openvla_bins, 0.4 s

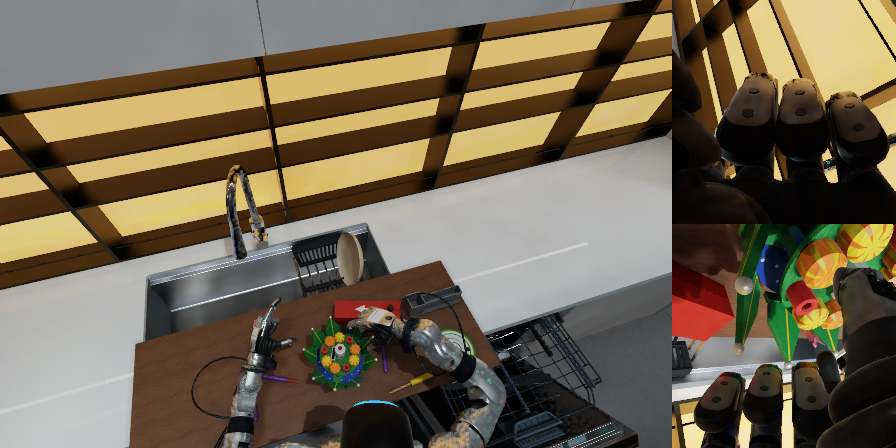R 60 290 882, -50 76 40, 74 62 -26, 48, tips 9 -75 148, 7 -137 145, 12 -90 92, 28 -90 92, 44 -95 87. L -133 261 934, 88 -25 40, -30 -95 5, 91, tips -19 57 138, -21 174 125, 0 97 84, 14 99 85, 28 102 82. Camera 1038, -1 -63 -78

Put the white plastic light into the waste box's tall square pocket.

112 130 125 118 131 106 131 128 128 128 128 128 128 128 128 128 128 128 128 128 128 128 128 128 128 128 128 128 255 128 128 128 128 128 128 128 128 128 128 128 128 128 128 128
